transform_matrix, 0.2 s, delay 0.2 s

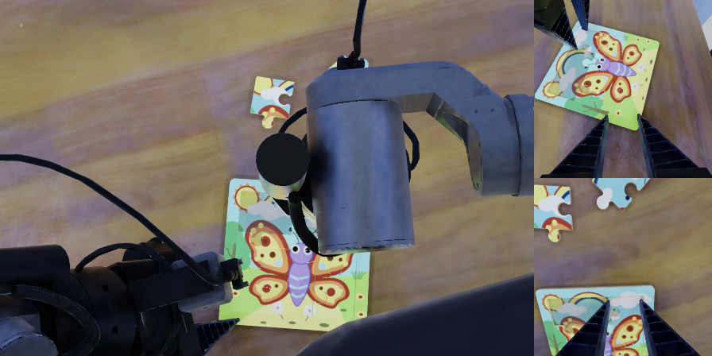R 281 -75 15, 13 -5 -99, -33 -94 0, 39. L 216 56 16, -2 -68 -73, -100 0 4, 39. Camera 149 33 888, 20 -5 -98, -26 -97 0
right matrix: 0.933 -0.334 0.133 0.281 -0.330 -0.943 -0.052 -0.075 0.143 0.005 -0.990 0.015; gripper: 0.039
left matrix: 0.027 -0.999 -0.023 0.216 -0.731 -0.004 -0.682 0.056 0.682 0.035 -0.731 0.016; gripper: 0.039

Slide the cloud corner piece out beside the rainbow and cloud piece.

right matrix: 0.933 -0.334 0.133 0.280 -0.330 -0.943 -0.053 -0.075 0.143 0.005 -0.990 0.029; gripper: 0.033
left matrix: 0.030 -0.999 -0.026 0.214 -0.743 -0.005 -0.670 0.061 0.669 0.039 -0.742 0.011
